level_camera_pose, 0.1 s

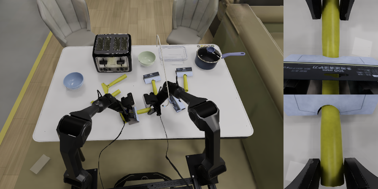R 46 874 448, -48 87 -16, -25 4 97, 27. L -48 861 426, 57 82 11, 23 -3 -97, 39. Camera 906, 0 84 54, 100 0 0
R511719362452587484475504597027 L488715356557582511523497403039

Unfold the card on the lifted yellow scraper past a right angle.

R511719363452587486475502597000 L494714358558580511524496403040
